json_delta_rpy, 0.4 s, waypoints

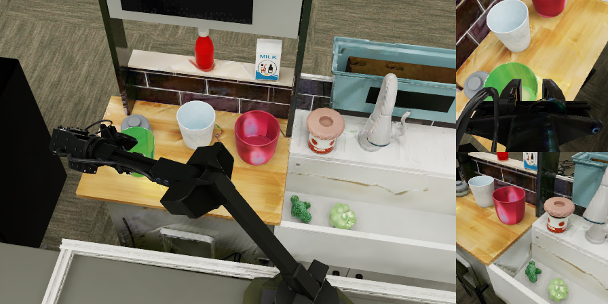R 221 333 253, 47 -49 -73, -82 -56 -16, 24. Camera -338 68 1091, 57 9 -82, 16 -99 0

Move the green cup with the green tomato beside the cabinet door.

{"arm": {"position": {"x": 8.5, "y": -7.3, "z": -16.2}, "rotation": {"roll": 0.1, "pitch": 0.1, "yaw": 0.1}}}
